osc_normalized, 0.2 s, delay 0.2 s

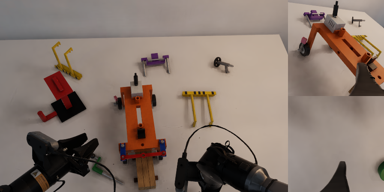R 191 -161 70, 3 -16 -99, 97 -24 7, 64. L 273 156 206, 72 -63 -29, -53 -76 37, 35. Camera 15 26 813, 54 -2 -84, -3 -100 0

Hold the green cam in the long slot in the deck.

[0.009, -0.042, -0.009, -0.069, -0.007, 0.208, -0.30, 0.000, 0.000, 0.000, 0.000, 0.000, 0.000, 0.31]
